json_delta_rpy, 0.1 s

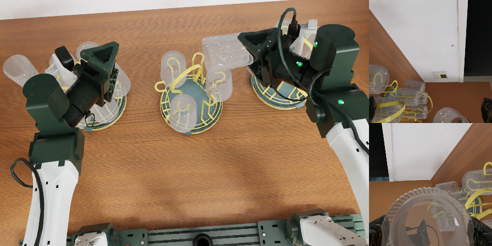R 374 -110 342, 67 67 -32, -17 -29 -94, 68. L 379 175 323, 83 -53 -17, 6 -23 97, 93. Camera 15 32 903, 34 0 -94, -6 -100 -2

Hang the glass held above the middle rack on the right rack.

{"right": {"position": {"x": 0.2, "y": -4.2, "z": 0.0}, "rotation": {"roll": -1.7, "pitch": 0.7, "yaw": -0.5}, "grip": 0.29}, "left": {"position": {"x": 0.9, "y": 8.4, "z": -1.6}, "rotation": {"roll": 1.9, "pitch": 0.3, "yaw": -0.6}}}
